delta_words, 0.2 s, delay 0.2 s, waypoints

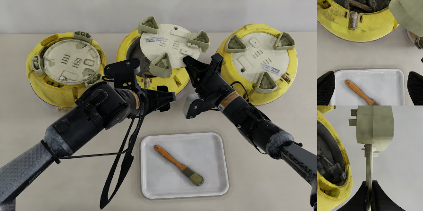R 53 577 398, -61 0 79, 16 -98 13, 4. L -46 600 301, 26 85 45, 95 -30 2, 83. Camera 863, -3 90 44, 100 4 0

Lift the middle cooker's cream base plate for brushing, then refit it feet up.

R left 30 down 15 away 7 tipaway 20 ccw 5 tipright 20 close 4 L left 10 up 35 away 32 tipaway 14 cw 7 tipleft 8 open 1
